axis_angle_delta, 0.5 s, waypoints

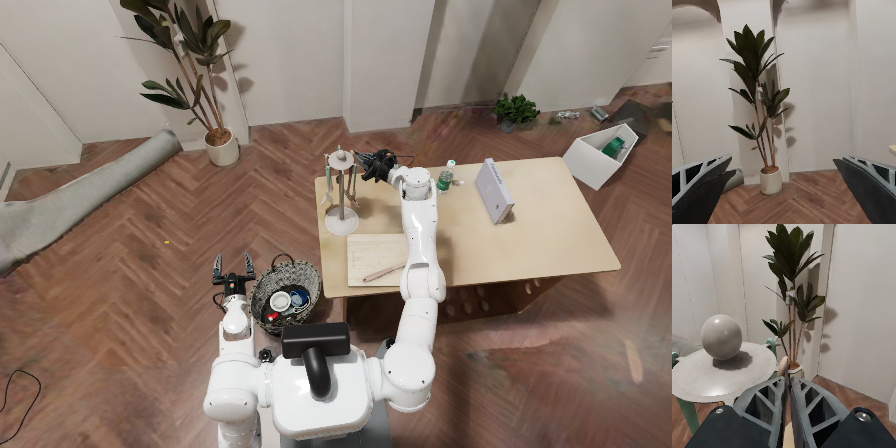R 747 -144 389, 72 66 -21, 68 -74 -1, 0. L 491 317 179, 99 12 4, 12 -99 -11, 79. Camera -145 -42 1377, 53 -1 -85, -5 -100 -2

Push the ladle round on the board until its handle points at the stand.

right position: -1.9 -4.6 -1.5
